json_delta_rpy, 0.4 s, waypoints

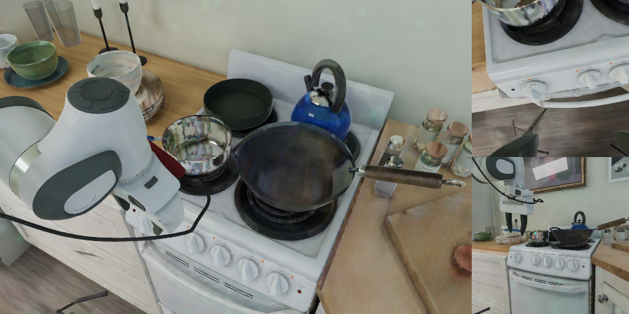R 431 11 267, 11 13 -98, -12 -98 -15, 78. Camera 164 -352 861, 60 35 -72, 50 -87 -1

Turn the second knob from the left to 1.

{"arm": {"position": {"x": 5.8, "y": -11.1, "z": -30.1}, "rotation": {"roll": 19.2, "pitch": 4.4, "yaw": -25.1}, "grip": 0.81}}
